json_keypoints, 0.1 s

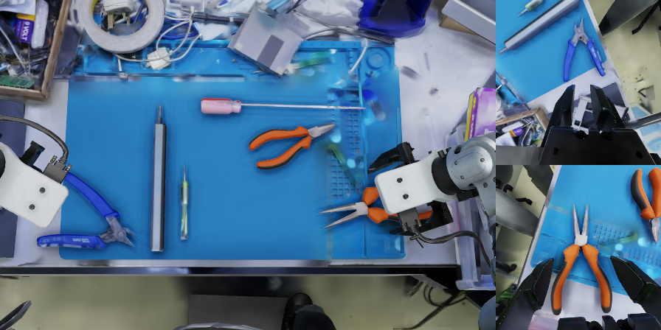R 263 -195 24, -17 49 -86, 95 33 -1, 80. L 240 250 93, -13 -23 -97, -89 46 1, 21. Camera 141 5 847, 19 -1 -98, 4 -100 2
{"right": {"points": [283.5, -253.2, 126.7, 215.6, -210.9, 24.3, 309.7, -178.4, 23.7]}, "left": {"points": [255.7, 277.6, 209.0, 221.8, 259.9, 93.4, 258.3, 240.8, 93.0]}}

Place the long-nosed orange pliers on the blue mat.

{"right": {"points": [282.2, -253.5, 117.1, 213.3, -211.0, 15.2, 308.4, -178.3, 14.2]}, "left": {"points": [255.7, 277.6, 209.0, 221.4, 260.1, 93.4, 258.8, 240.6, 92.9]}}
